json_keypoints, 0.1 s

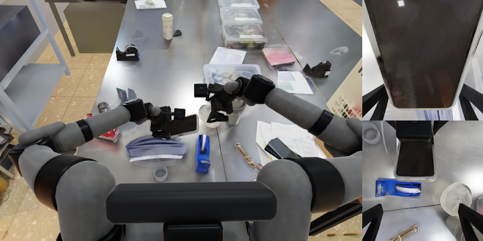R 449 -100 290, 21 41 -89, 98 -1 22, 89. L 472 52 151, 15 -39 -91, -98 4 -18, 79. Camera -82 19 851, 65 -2 -76, -1 -100 2
{"right": {"points": [424.2, -148.3, 397.2, 395.8, -99.0, 278.3, 502.4, -100.4, 302.4]}, "left": {"points": [453.3, 99.6, 259.5, 422.9, 54.1, 141.6, 520.7, 50.5, 159.9]}}

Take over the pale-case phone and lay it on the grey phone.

{"right": {"points": [425.6, -145.5, 392.0, 396.6, -96.2, 273.1, 503.9, -98.1, 297.0]}, "left": {"points": [454.0, 93.6, 260.4, 445.2, 45.4, 147.0, 502.7, 43.9, 158.3]}}
